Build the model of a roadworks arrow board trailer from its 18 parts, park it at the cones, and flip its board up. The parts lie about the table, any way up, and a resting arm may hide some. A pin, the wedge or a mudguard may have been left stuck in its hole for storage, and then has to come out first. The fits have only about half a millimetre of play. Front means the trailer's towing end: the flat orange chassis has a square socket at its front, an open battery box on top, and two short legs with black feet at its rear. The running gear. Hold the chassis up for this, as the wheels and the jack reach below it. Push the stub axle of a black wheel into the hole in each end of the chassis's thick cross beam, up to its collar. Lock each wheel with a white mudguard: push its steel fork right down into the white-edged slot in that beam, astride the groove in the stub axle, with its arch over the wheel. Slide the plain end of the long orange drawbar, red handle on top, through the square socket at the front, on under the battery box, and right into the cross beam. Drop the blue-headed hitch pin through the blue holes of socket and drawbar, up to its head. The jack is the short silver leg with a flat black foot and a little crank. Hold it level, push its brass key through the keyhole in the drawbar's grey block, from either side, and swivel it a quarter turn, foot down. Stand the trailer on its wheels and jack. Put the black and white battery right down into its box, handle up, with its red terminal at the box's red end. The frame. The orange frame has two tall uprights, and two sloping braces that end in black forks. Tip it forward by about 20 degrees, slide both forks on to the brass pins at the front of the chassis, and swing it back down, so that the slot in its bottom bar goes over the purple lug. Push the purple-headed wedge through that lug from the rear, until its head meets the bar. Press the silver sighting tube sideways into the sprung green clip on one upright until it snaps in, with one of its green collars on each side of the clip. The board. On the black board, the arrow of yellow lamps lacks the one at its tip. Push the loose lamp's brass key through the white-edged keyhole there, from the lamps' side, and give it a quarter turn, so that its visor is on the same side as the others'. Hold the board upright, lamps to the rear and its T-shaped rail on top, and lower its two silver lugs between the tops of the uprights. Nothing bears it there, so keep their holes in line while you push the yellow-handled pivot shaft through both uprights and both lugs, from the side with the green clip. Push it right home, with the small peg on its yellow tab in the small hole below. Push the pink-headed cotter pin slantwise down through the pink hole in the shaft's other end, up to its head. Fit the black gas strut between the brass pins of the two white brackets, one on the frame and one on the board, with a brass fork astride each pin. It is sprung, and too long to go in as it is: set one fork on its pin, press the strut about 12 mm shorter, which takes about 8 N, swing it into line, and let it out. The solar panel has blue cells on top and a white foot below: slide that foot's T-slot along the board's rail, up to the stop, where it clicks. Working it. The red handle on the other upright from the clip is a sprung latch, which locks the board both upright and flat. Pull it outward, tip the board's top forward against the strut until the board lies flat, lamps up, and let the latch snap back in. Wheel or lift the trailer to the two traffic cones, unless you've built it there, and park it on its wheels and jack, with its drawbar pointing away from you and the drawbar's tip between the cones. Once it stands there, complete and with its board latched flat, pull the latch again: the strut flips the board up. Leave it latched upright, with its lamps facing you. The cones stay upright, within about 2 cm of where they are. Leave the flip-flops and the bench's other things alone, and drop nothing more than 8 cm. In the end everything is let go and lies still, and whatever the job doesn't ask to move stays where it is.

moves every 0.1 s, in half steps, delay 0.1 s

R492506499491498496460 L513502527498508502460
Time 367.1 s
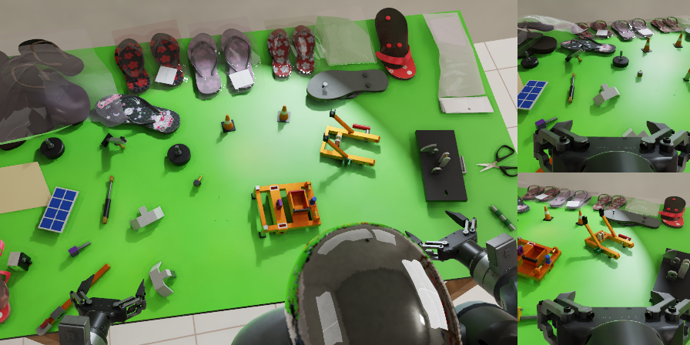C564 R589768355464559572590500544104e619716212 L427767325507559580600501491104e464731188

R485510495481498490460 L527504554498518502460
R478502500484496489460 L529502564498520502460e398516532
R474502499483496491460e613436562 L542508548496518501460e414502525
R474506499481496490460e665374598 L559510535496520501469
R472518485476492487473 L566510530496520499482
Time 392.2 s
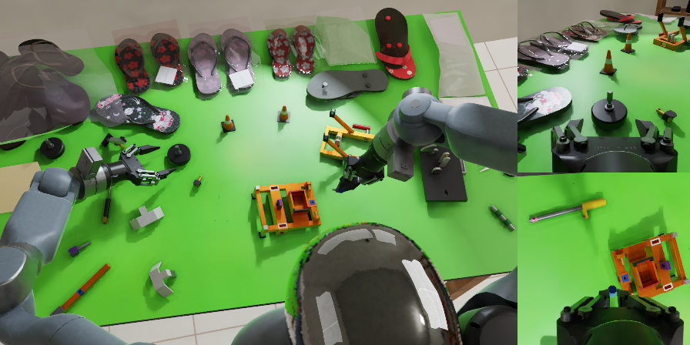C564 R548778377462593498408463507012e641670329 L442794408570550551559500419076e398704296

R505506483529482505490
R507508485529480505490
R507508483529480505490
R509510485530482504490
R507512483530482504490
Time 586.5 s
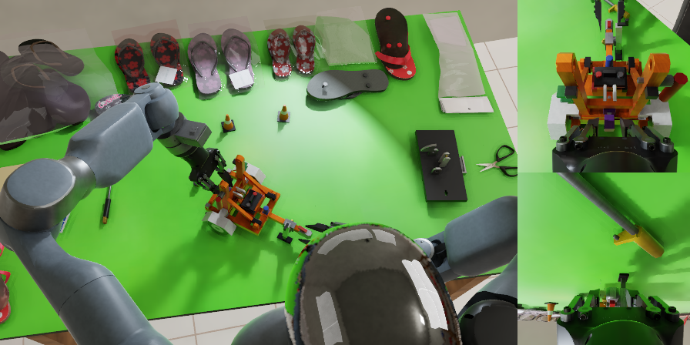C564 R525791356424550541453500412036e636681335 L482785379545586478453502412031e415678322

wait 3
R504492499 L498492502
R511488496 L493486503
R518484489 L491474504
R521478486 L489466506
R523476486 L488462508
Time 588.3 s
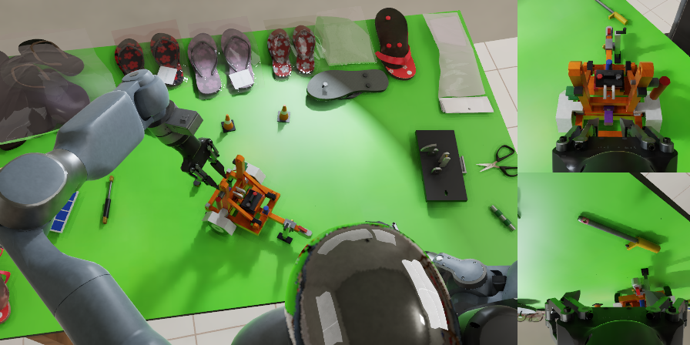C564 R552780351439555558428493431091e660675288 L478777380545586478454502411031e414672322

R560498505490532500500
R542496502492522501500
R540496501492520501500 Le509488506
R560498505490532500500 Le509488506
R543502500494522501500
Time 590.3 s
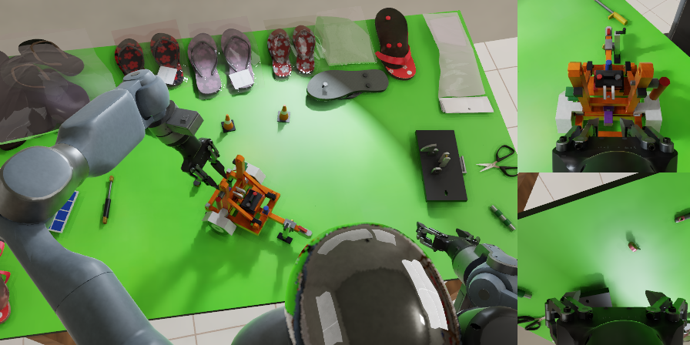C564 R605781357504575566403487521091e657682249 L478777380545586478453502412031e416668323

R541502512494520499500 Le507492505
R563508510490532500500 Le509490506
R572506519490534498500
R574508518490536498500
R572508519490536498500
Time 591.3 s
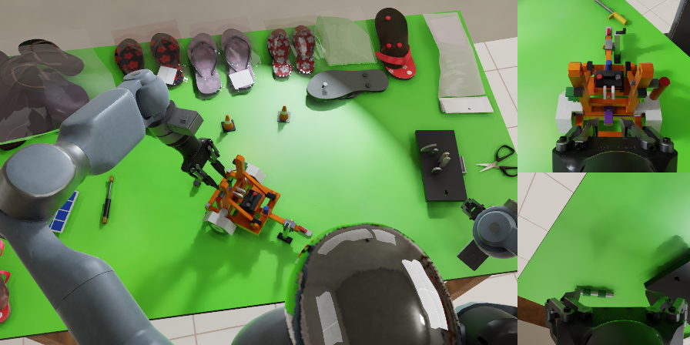C564 R636785363535585540429496571091e660688266 L478777380545586478453502412031e417667323

R542516506492522499500
R544512512494522497500
R527508507496512499500
R521512506498508500500
R518518503498506500500 Le507492505
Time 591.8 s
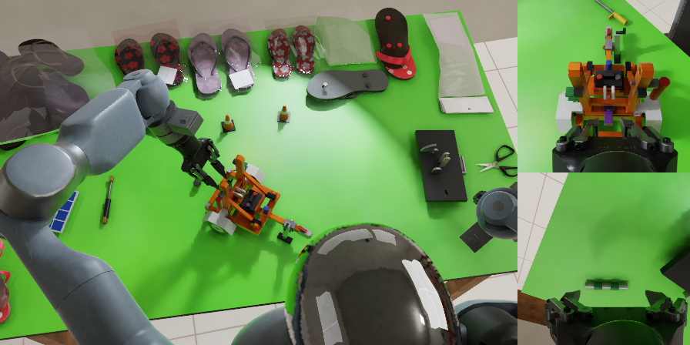C564 R643789364540586531440499580091e661686274 L478777380545586478453502412031e417667323

R517516505498504500500 Le507492505
R515512505498504500500
R513510505498504498500e501482527
R511508504498504498500e501482527
R510508502
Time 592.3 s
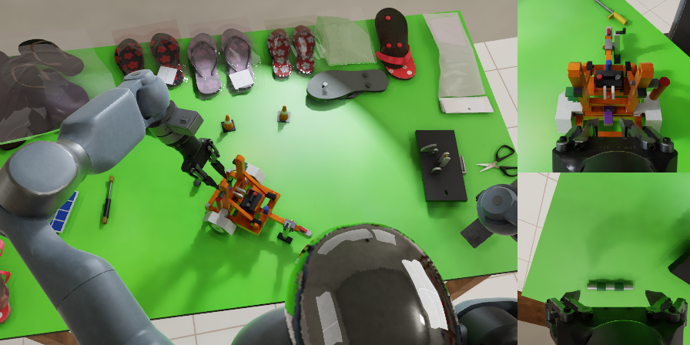C564 R646792365542586528443500582091e661683280 L478777380545586478453502412031e417666324

R509508504498504500500
R510510502
R509504506
R504504499
hold
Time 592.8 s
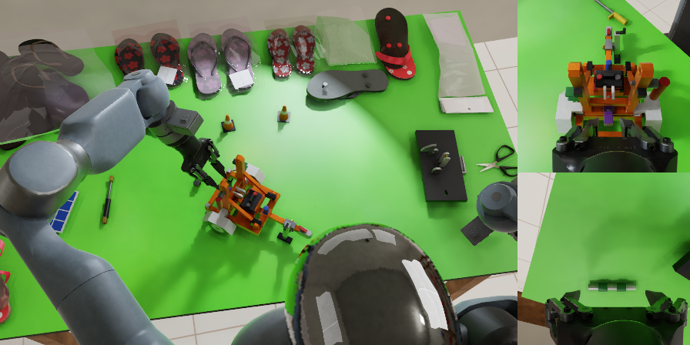C564 R647793365542587527445501583091e661680284 L478777380545586478453502412031e417666324

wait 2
R506508503
R507514505500498502500
R513520506e497482526
R515528507
R518524503
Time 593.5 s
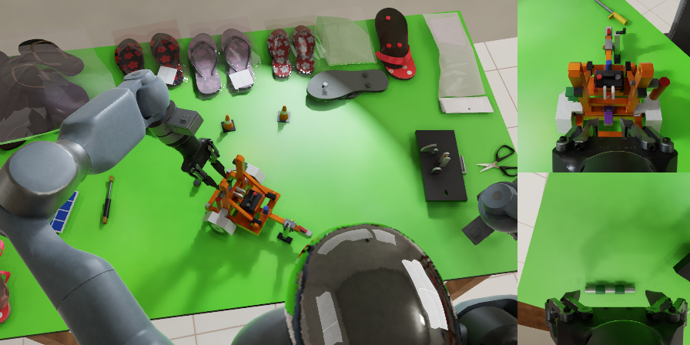C564 R648797368540587528444500583091e660677288 L478777380545586478453502412031e417666324

R516518499
R509510496498502498460e493482525
R505504497500500498460e497488516
R500502500500500500460
R498500500500500500460
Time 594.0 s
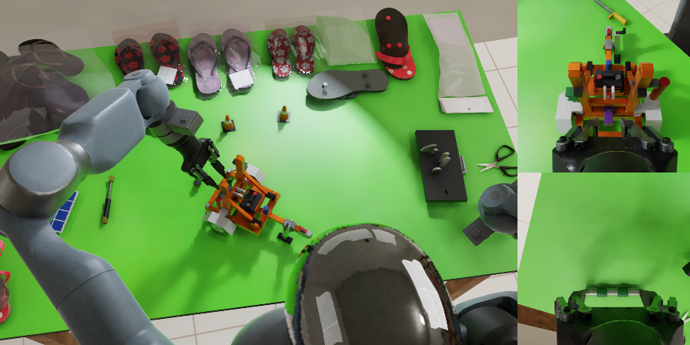C564 R650799368542587527444500583075e659672294 L478777380545586478453502412031e417666324

R500500498500500500460e501506494
R501502496498500500460
R498492500
R500484500e511536451
R496464497e515586397
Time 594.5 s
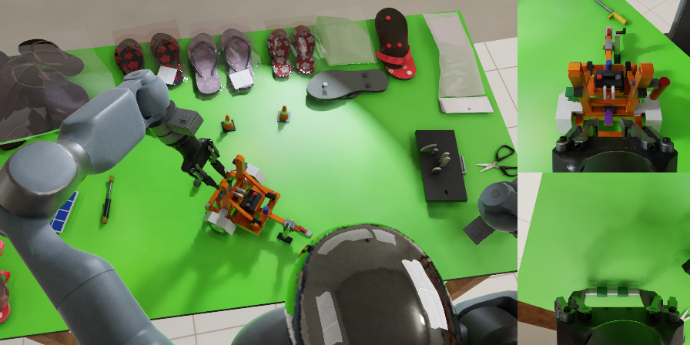C564 R650797368542587527444501583075e659675291 L478777380545586478453502412031e417666324

R497446495e508588390
R487464506503502505490
R494484509
R499504494
R499504494
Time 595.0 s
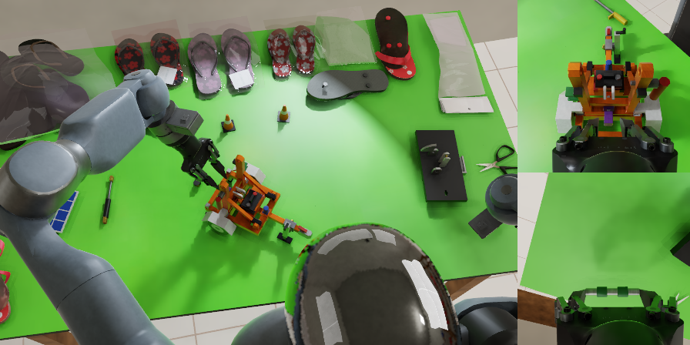C564 R650790368542587527444501583075e661685278 L478777380545586478453502412031e417666324

R499502496
R499502496
R499502496
R499502496
R499502496
R501502496
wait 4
R464480510493494507490 L489478502498500498492
R427458519485488514490 L479454506496500497492
R420450538492486513490 L480458500494500491495
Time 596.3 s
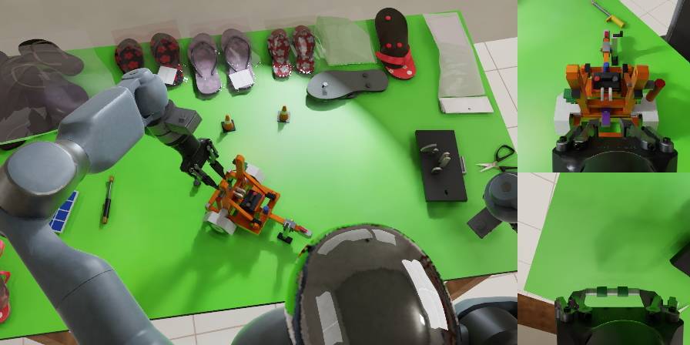C564 R643787368536591522441503581075e660682282 L476773380546586476453500412025e416666323

R431466532495490507490 L491472484491500482500
R435478522493494505490 L491488472489498482500
R463484515497496504490 L493494484494498489500
R463490513495494503490e484462544 L503500484494500489500
R443490514493496505490 L509502473491502484500
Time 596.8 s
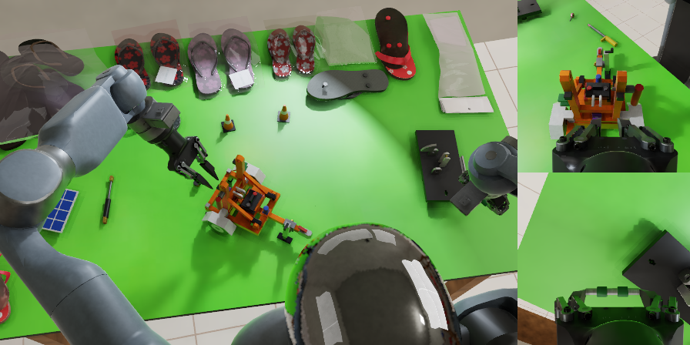C564 R628782372529594519437504577075e657667299 L476768375557577470453501412024e413668320

R434478528495494503490 L506508469489500484500
R463490513 L503506482494498491500
R463492515497496504490 L512514490
R444490516495496505490 L522522490
R432482526495494505490 L528532481
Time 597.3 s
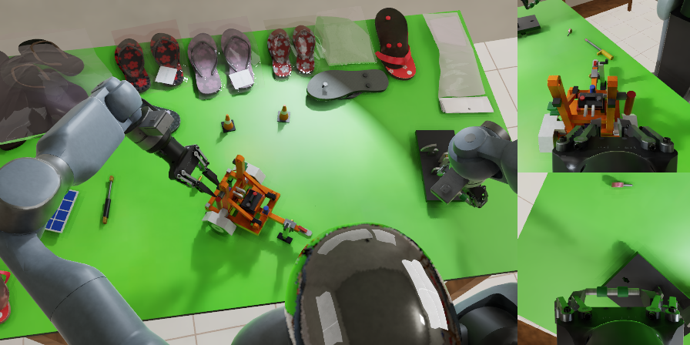C564 R613778377524596516433505574075e651659312 L478770371563571468453501411024e412672320

R461490515 L517522485
R462492517498496502490 L508512489
R444492516495496505490 L505508497
R430486526497494506490 L507510493
R460492517 L505510495
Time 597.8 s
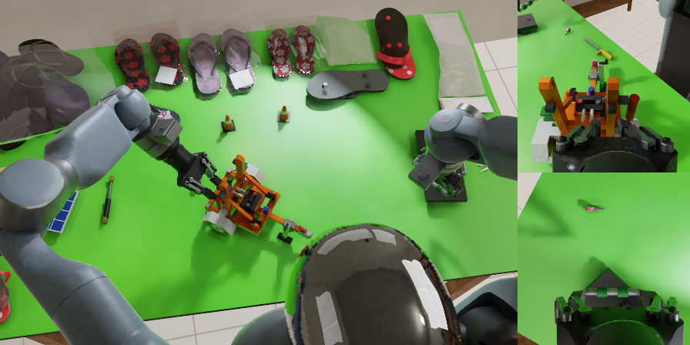C564 R599776380520597512430505571075e643654323 L481774369563571467453501412024e412673320

R460492517497498504490 L501506496500502500477
R444492516495498505490 L498504498500500500477
R430486526495494505490 L498502500500500502487
R458492517 L500502500500500502489
R460494517498498502490 L500502500500500500489
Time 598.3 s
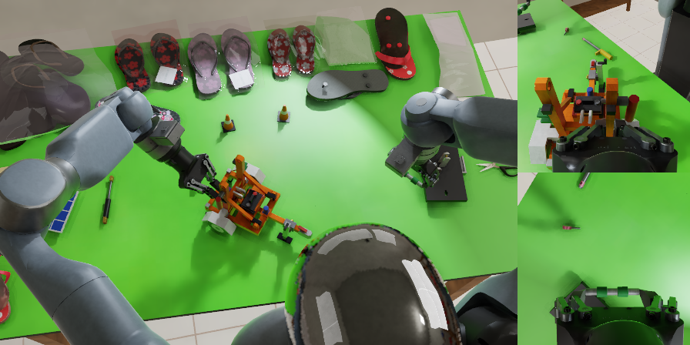C564 R586773384516598510428505569075e635651332 L482774369562571467453500412012e412673320

R444494514495496505490 L500502500500500500489
R429488523495494505490
R460492517
R458494517497498504490
R442494516495498505490
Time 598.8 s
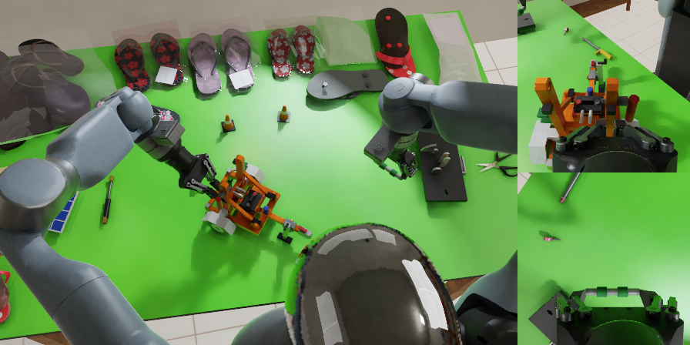C564 R574772387512599505426505567075e627650339 L482774369562571467453500412012e412673320

R429490521495494505490
R459494515
R459494515497498504490
R442494516495498505490
R427490523495496505490
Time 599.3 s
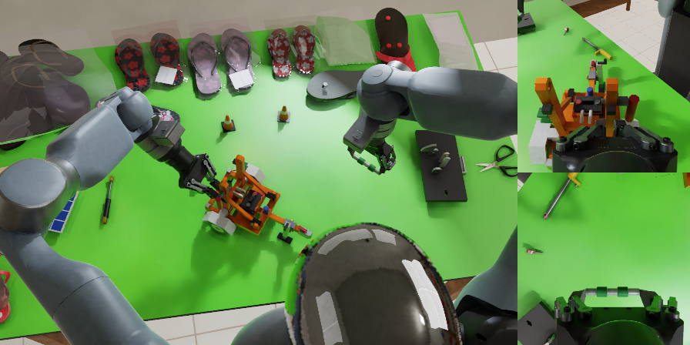C564 R559770390508600501423505563075e618651345 L482774369562571467453500412012e412673320

R456494516
R456496516497496504490
R443496514495496505490
R427492519495496505490
R457494514
